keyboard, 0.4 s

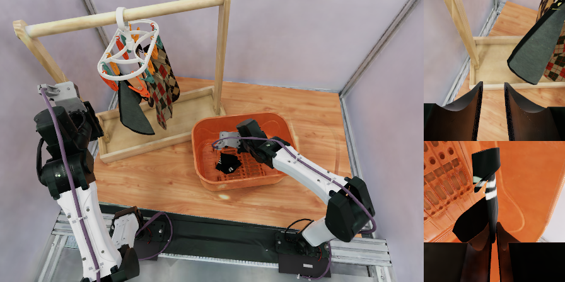R 181 796 458, -6 74 66, 6 -66 75, 4. L -338 569 381, -25 37 90, 96 -1 27, 28. Camera 944, 2 87 49, 100 -2 0

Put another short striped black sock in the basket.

R> a1 f47 w4 x4 L> x1
